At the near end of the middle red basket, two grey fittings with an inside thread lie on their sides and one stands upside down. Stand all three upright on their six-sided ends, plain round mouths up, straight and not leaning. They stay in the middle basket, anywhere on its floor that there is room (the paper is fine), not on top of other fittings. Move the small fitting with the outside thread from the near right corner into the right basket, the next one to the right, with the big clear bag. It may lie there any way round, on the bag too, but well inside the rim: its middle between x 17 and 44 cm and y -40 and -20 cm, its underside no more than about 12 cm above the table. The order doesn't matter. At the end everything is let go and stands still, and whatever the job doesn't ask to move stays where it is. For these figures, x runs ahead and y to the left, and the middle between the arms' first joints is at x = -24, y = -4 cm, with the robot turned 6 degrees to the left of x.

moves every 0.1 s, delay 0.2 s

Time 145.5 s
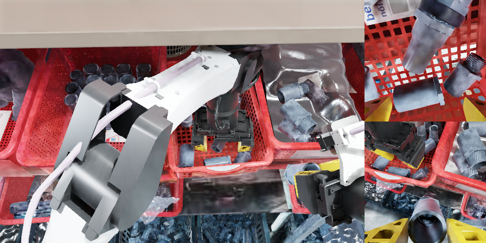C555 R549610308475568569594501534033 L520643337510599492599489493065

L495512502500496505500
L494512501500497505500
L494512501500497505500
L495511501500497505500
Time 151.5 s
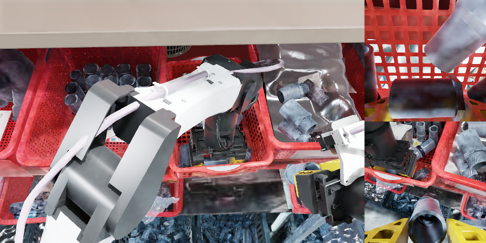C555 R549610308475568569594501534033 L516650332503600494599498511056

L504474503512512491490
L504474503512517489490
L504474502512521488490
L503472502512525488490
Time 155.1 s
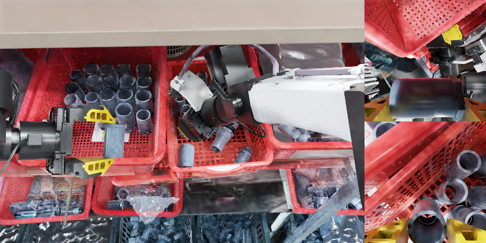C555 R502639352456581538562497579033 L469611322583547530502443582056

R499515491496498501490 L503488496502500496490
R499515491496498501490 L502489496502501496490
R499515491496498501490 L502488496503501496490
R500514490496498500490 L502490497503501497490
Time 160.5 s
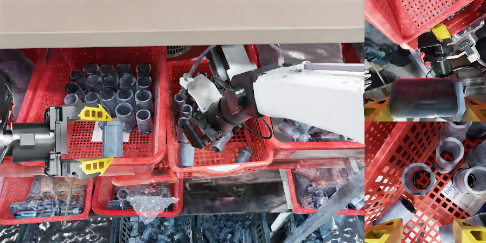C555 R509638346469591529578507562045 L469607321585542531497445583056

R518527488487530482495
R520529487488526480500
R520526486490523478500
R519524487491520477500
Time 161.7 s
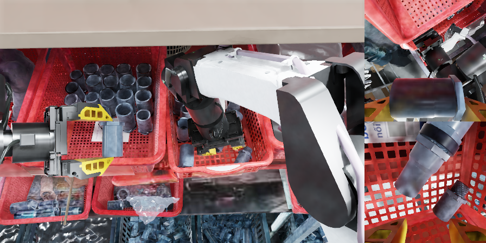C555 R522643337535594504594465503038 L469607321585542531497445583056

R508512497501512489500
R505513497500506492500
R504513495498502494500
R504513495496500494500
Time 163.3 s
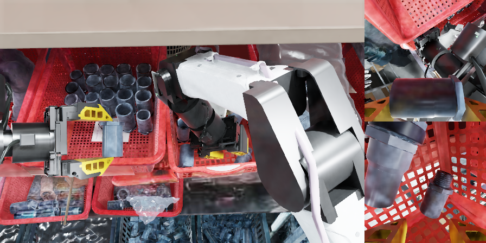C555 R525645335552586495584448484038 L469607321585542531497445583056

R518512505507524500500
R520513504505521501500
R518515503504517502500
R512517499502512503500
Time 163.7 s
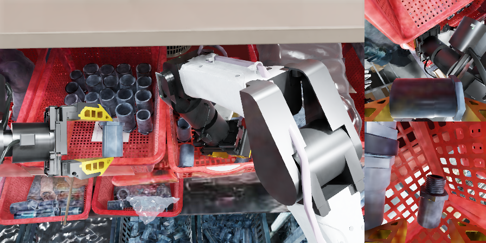C555 R529647336554584491577447466038 L469607321585542531497445583056

R510519496500508502500
R509518494498506502500
R509518494497505502500
R509517494497505502500
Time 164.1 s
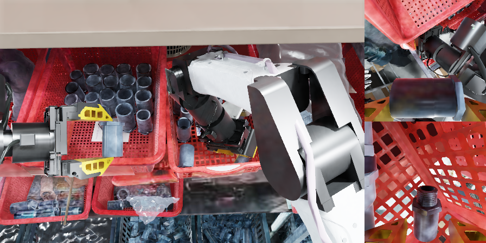C555 R531647337553584490574448457037 L469607321585542531497445583056

R509517494497505502500
R509517494497505502500
R509517494497504502500
R509517494497504502500
R509517493497504502500
R509517493497504502500
R509517494496504502500
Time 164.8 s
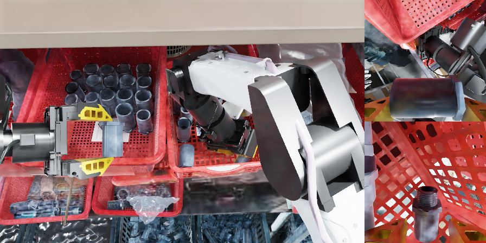C555 R531647337553585490574449457037 L469607321585542531497445583056

R509517494496504502500
R509517494496504502500
R509517494496504502500
R508514494498502503500
R506511495499500503500
R505508495499498504494
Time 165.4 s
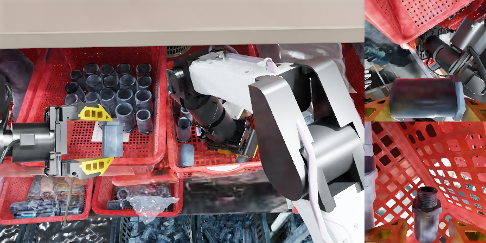C555 R532648337552585491574449456037 L469607321585542531497445583056

R504505496499497504494
R504502496500495504495
R502497496500495504500
R502496496499496504500
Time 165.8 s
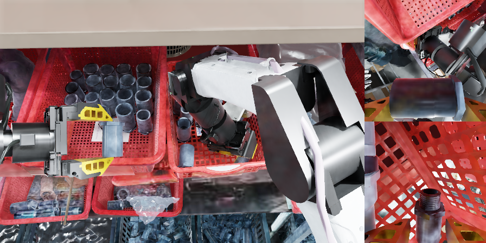C555 R531648338551586494576452456031 L469607321585542531497445583056

R502496497499497503500
R502495498500498503500
R502495498500499503500
R502495498500500503500
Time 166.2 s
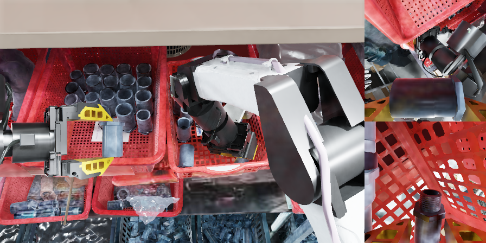C555 R532649337551586496578452459029 L469607321585542531497445583056

R502495498500500503500
R500494498500500503500
R500494500
R500495501
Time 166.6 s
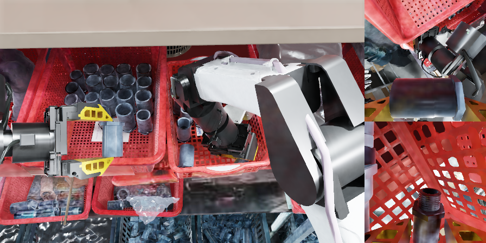C555 R532649336550586496579453460029 L469607321585542531497445583056

R501498501
hold
hold
hold
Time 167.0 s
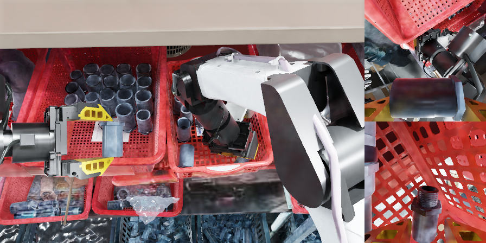C555 R532648337548588496580454460029 L469607321585542531497445583056

hold
R502503500
R502505499501501501500
R503507499
R504506498
R503505499500501502500
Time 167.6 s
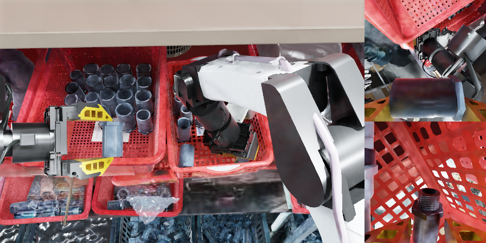C555 R532649337548588496580455459029 L469607321585542531497445583056

R503505499
R503505498
R503507498500500502500
R502507497
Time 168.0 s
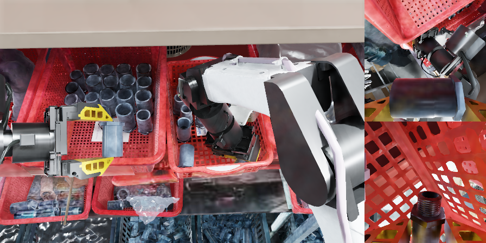C555 R533651337546589497580457458029 L469607321585542531497445583056

R502507497
R502507496
R502507496
R502507496
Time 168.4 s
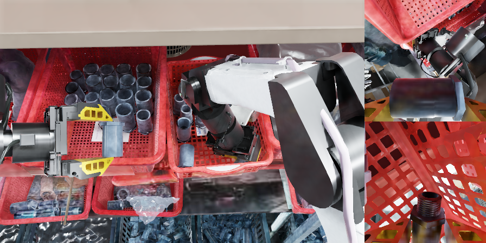C555 R533651337545589498581459458029 L469607321585542531497445583056

R502507496
R502506496
R502506496
R502506496
R502506496
R502505496
R502505496
R502505496
R502505496
R502505496
R502505496
R502505496
R502505496
R502505496
R501505496
R501505495498502499505
R501505495498502499505
R501505495
R501504494
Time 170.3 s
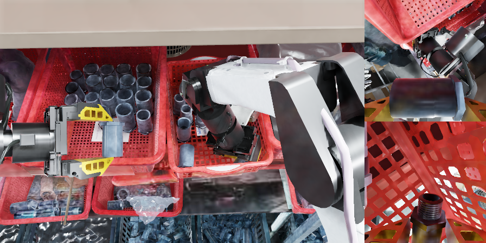C555 R533651337544590499581460458032 L469607321585542531497445583056

R501504494
R501504494
R501504494
R501504495
R501504495
R501504495
R501504495
R501504495
R501504495
R501504495
R501504495
R501504495
R500504495
R500505495
R500505495
R500505495
R500505495
R500505495
R500505495
R500505495
R500505495
R500505495
R500505495
R500505495
R500505495
R500505495
R500505495
R500505495
R500505495498501499494
R500505495498501499494
R500505495498501499488
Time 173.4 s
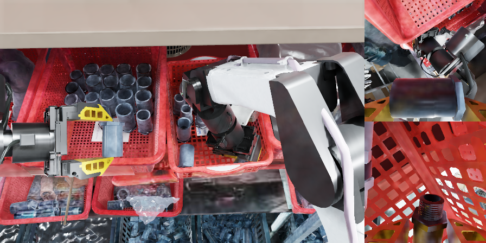C555 R533651337544590499581460458032 L469607321585542531497445583056

R500504495498501499488
R500504496499501499488
R500504496499501499494
R500504496499501499494
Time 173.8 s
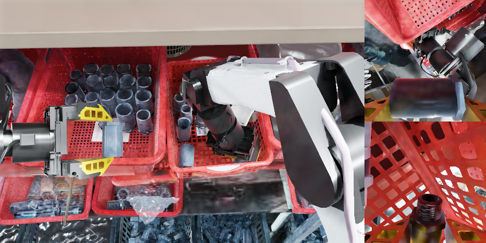C555 R533651337544590499581460458029 L469607321585542531497445583056

R500504496499501499494
R500504496499501499504
R500504496
R500504496
R500504496
R500504496
R500504496
R500504496
R500504496
R500504496
R500504496
R500504496
R499500496
R498497496
R496492496500499499500
R494487497501498499500
R493483498503496500500
R491478499505494500500
R489474499507491501500
R487470499509489502500
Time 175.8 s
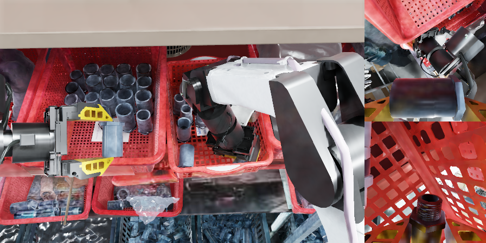C555 R533651337544590499581460458029 L469607321585542531497445583056

R486467500510488503500
R486466501511488504500
R486465502512487505500
R487463504514487505500
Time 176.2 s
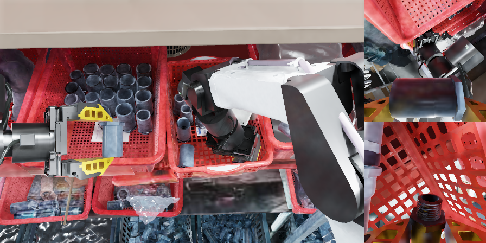C555 R532648337542590508584465459029 L469607321585542531497445583056

R488460504516486506500
R489458505517486506500
R492455503519485506500
R493453504521484506500
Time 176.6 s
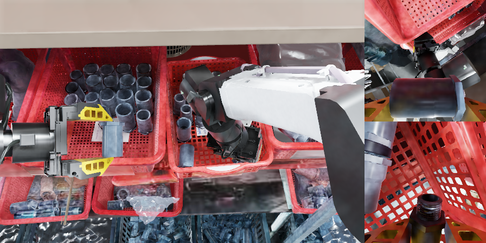C555 R531643335536591521588474461029 L469607321585542531497445583056

R497450502522484505500
R500450499523484503500
R506452495523484502500
R511454491523484500500
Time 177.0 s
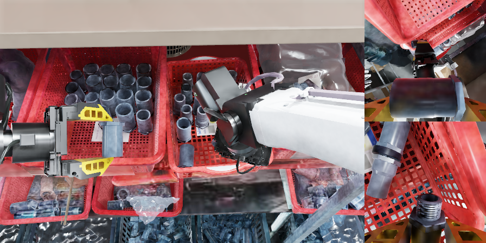C555 R532635334525588540593489466029 L469607321585542531497445583056

R518455490523485498500
R521455492524486497500
R532453495526489495500
R539453496527490493500
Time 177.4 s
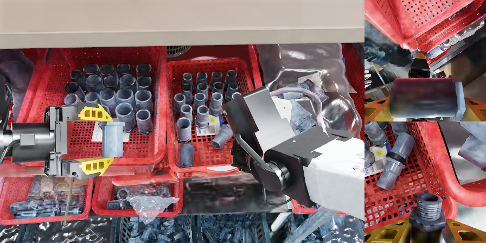C555 R536627328515579560597500476029 L469607321585542531497445583056

R550456503524494491500
R557459511520496488500
R558465521512498487500
R554470527505498487500
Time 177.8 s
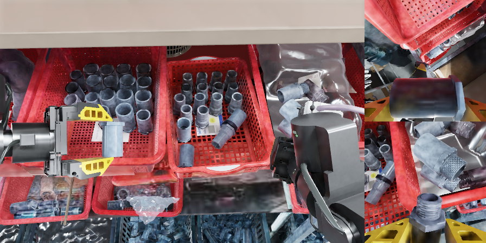C555 R552619326515563576597505477029 L469607321585542531497445583056

R548476535498495487500
R544474545496492487500
R532478546494488490500
R523487542491486492500
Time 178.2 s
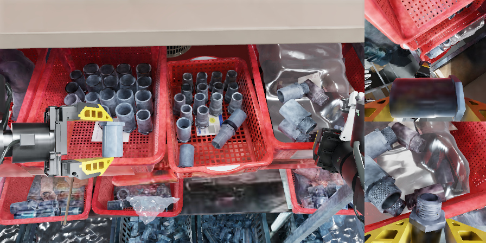C555 R572621331524566571596496471029 L469607321585542531497445583056

R511496534490485496500
R506502528490486499500
R503499524492487501500
R502495524494488502500
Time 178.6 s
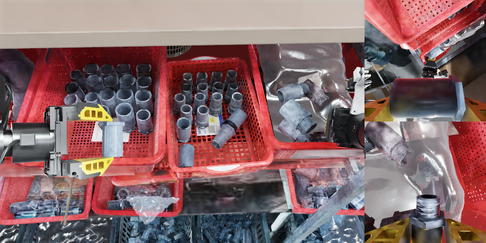C555 R579626340518578560598492480029 L469607321585542531497445583056

R500492525496487502500
R498494526498485503500
R498496527500486502500
R499497527502487500500
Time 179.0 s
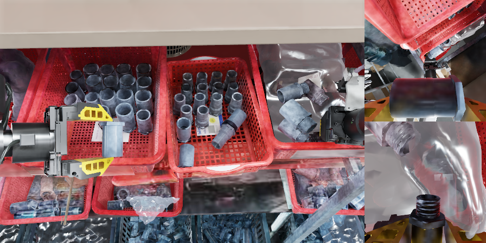C555 R579633343507588547599498489029 L469607321585542531497445583056

R500491522504490498500
R500491516504492497500
R500491511504494497500
R500491511504494497500
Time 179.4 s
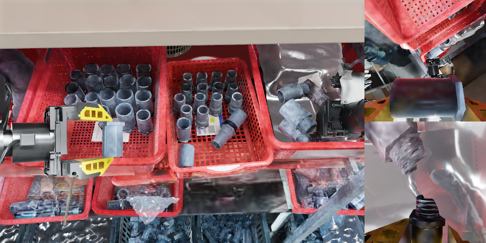C555 R578635347500589545600502496029 L469607321585542531497445583056

R500491511503494497500
R500491511503494497500
R501491509503495497500
R501491508503496497500
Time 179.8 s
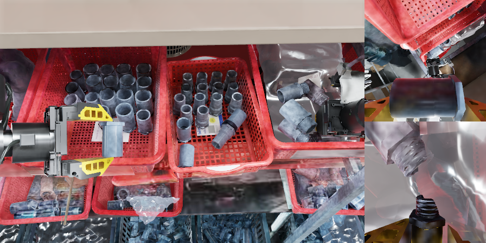C555 R578635348500589545600502497029 L469607321585542531497445583056

R501491507503497497500
R501491507503498498500
R502491506503499498500
R502492505503500499500
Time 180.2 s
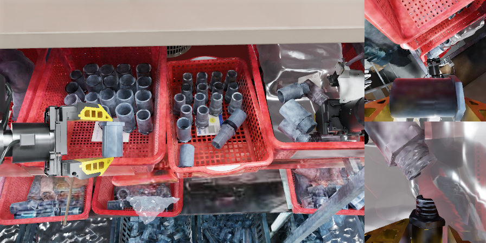C555 R578635348499589545600501501029 L469607321585542531497445583056

R502492504
R501493504
R501493504
R501495503
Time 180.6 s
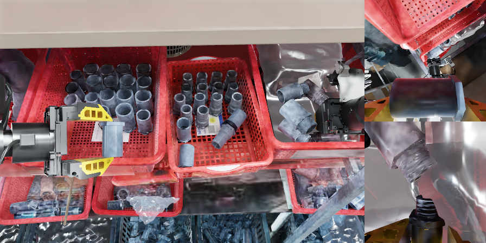C555 R578634349499589546600500502029 L469607321585542531497445583056

R501496501
R501496501
R500496501
R500497501
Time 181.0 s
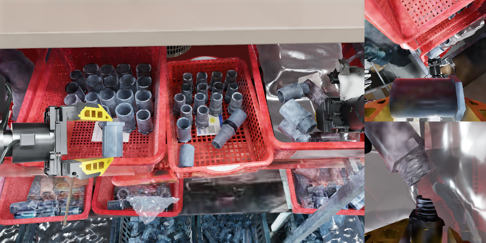C555 R578634350499589546600500502029 L469607321585542531497445583056

R500497500
R501497500
R500497500
R500498500
hold
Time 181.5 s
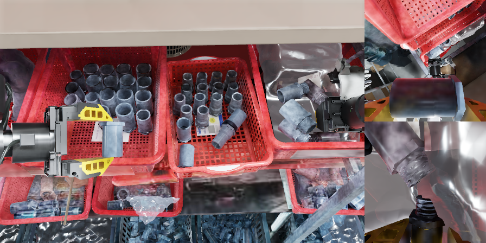C555 R579634350500588547600500502029 L469607321585542531497445583056

hold
hold
hold
R500500499500500500514
R500501499500500500509
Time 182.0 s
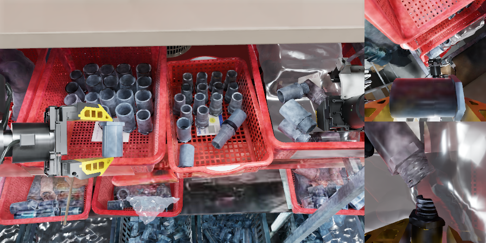C555 R579633350500588547600499502029 L469607321585542531497445583056

hold
R499502498
R499498493
R499494489
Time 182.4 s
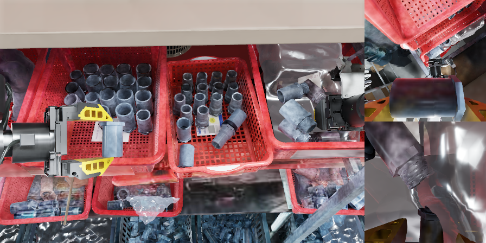C555 R579632350500588548600499502037 L469607321585542531497445583056

R499490484500501499500
R498492479501502499500
R499494477501503499500
R501494478502504499500
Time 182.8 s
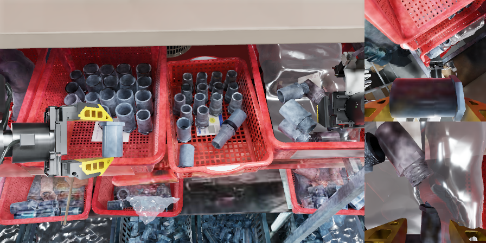C555 R578628349501586551600498501037 L469607321585542531497445583056

R501493478504505498500
R500493476505505498500
R498494474506507498500
R496494474508508498500
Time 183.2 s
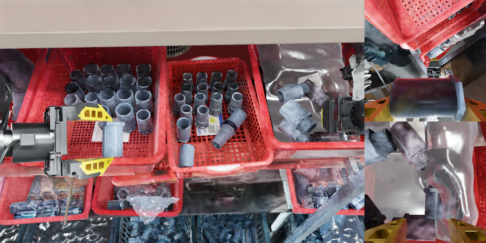C555 R577622343503582557600497499037 L469607321585542531497445583056

R491496476511509498500
R487497478513510499500
R479500482513508500500
R476503484513508501500
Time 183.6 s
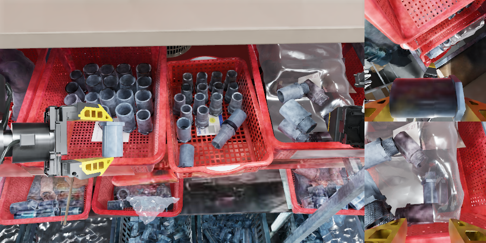C555 R576616337510571570599495491037 L469607321585542531497445583056

R468507485510505502500
R463511485508502502500
R454515487503496501505
R448519487498492500505
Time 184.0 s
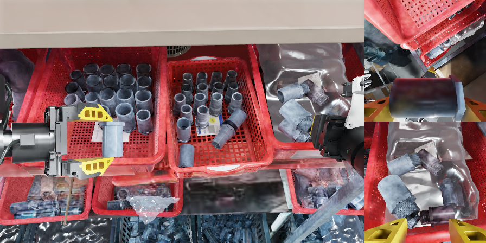C555 R565612333511556582599499488037 L469607321585542531497445583056

R443524491493486498500
R442526496491483497500
R446530502488482497500
R448526508488482498500
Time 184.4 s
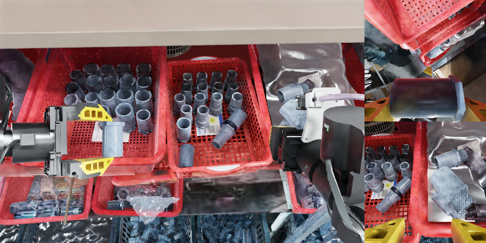C555 R548613330500553585600500500042 L469607321585542531497445583056

R449520515488483502500
R448523516485483505500
R448531516478484512500
R447535516473486518500
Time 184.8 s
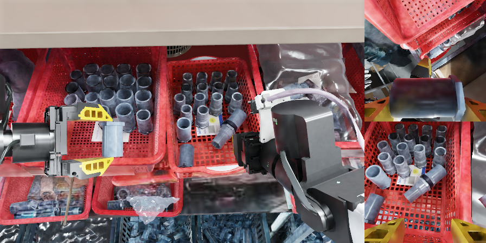C555 R530622333484564575598501520042 L469607321585542531497445583056

R450533513470490524500
R455530509468494527500
R464526504469497526500
R471524502470500525500
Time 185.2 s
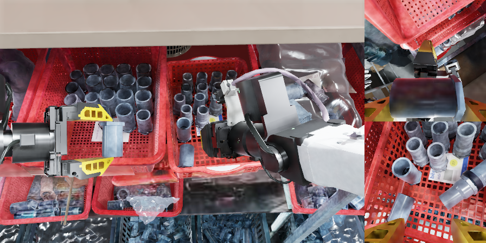C555 R515631339465578552593522529042 L469607321585542531497445583056

R478522498473501521500
R482521496475502518500
R488516496483501512500
R492511497489501508500
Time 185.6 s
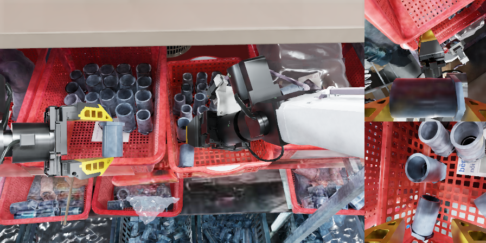C555 R508637341450580533586546520042 L469607321585542531497445583056

R496509497493500504500
R498509498495500502500
R499510498495499501500
R500511498495499501500
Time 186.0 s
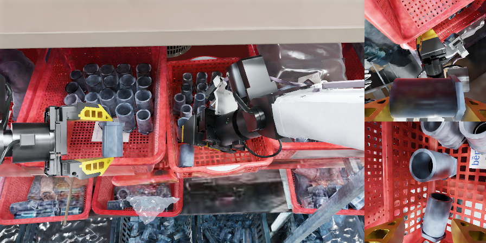C555 R505638340443578525582556512042 L469607321585542531497445583056

R500510498496500500500
R501506499
R500502499
hold
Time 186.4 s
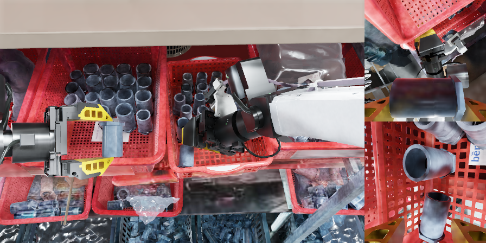C555 R505640340442579522581557510042 L469607321585542531497445583056

hold
R498504501496501502500
R496508501492502504500
R495515500487504506500
R494519497483505507500
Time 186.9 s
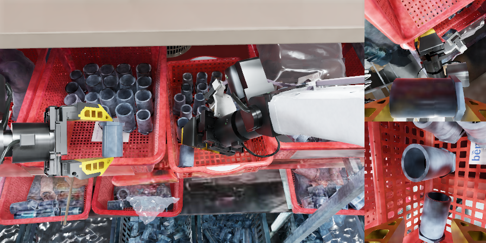C555 R505641340442579521581558509042 L469607321585542531497445583056

R492519497484505506500
R491517497488504505500
R490512499493503504500
R490510499497501502500
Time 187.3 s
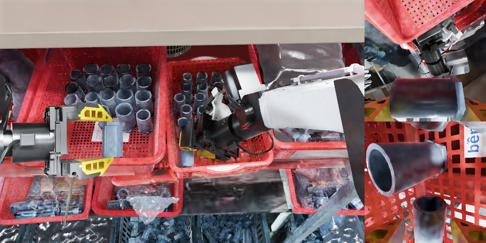C555 R503648339438578510578562494042 L469607321585542531497445583056

R492505501
R495502501
R495501500
R495502499
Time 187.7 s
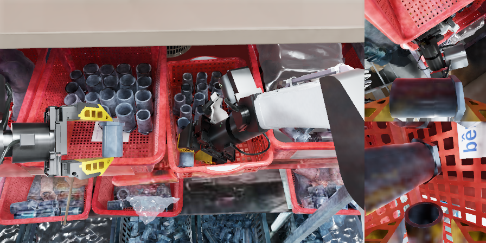C555 R502651340437577508576564489042 L469607321585542531497445583056

R496502500
R496502499
R496502499
R497502498
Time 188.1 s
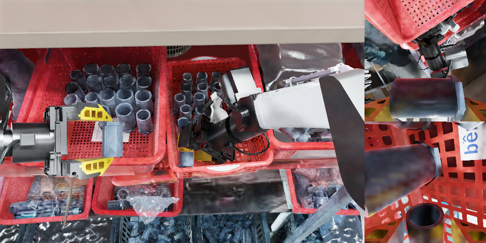C555 R502651340437577508576564489042 L469607321585542531497445583056

R498502498
R499501498
hold
hold
